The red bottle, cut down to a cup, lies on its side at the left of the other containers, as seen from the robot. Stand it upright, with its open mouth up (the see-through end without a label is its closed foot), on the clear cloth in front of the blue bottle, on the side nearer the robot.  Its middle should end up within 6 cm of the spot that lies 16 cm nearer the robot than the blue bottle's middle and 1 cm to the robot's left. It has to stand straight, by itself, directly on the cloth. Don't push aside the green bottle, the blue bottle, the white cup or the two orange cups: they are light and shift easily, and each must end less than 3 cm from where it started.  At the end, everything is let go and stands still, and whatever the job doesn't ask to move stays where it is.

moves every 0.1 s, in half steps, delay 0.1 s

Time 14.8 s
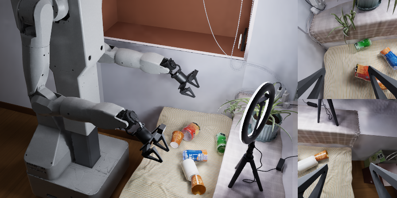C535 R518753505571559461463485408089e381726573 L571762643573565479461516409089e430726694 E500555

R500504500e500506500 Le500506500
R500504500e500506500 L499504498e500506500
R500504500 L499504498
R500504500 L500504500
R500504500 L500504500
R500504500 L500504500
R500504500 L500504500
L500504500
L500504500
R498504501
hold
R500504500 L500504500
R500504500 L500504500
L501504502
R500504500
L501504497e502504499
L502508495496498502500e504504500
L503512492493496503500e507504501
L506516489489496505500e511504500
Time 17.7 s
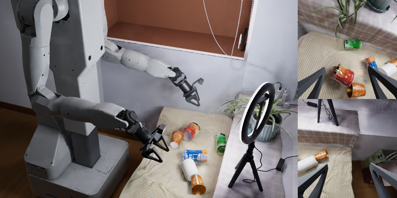C535 R518753505571559461463485408089e381726573 L574776634563571470486473405089e441725694 E500555

L509546501482476525500e538496504
R500504500 L507546501481476527500e538496504
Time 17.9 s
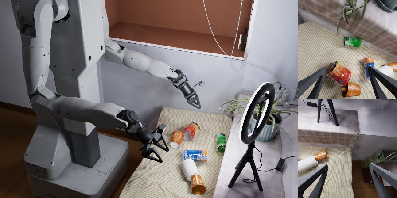C535 R518753505571559461463485408089e381726573 L574781633559575470497465406089e445724694 E500555

R500504500 L502548506482474529500e539494505
R500504500 L499546507484474530500e537494506
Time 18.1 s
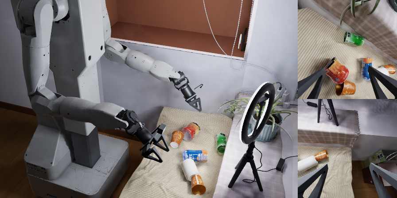C535 R518753505571559461463485408089e381726573 L574786633553579470510459410089e448723695 E500555

L495544509485476532500e536494504
R500504500 L492542508487476531500e536494502
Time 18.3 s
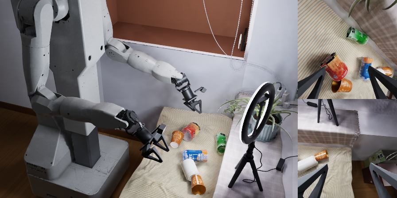C535 R518753505571559461463485408089e381726573 L573790633546583469523455414089e451723695 E500555

R500504500 L490540508488476533500e536494504
R500504500 L487536505490478532500e535492505
